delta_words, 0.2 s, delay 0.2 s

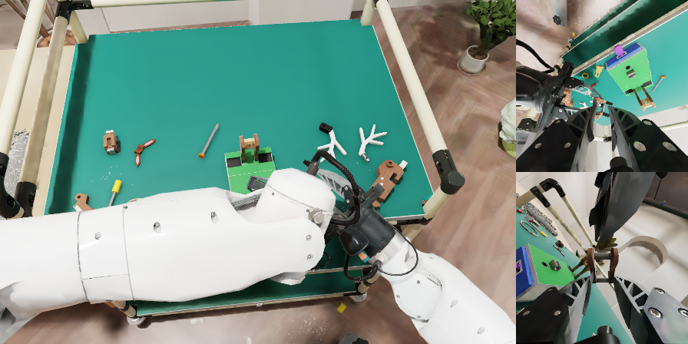R 98 626 358, -71 -21 68, 54 -78 32, 34. L 75 587 311, 16 80 58, -91 -10 39, 19. Camera 746, 1 86 51, 100 -1 0

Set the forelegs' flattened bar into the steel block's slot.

R left 7 up 8 near 1 tipnear 11 ccw 3 tipleft 10 close 34 L left 36 down 6 away 19 tipnear 9 ccw 11 tipright 9 open 1
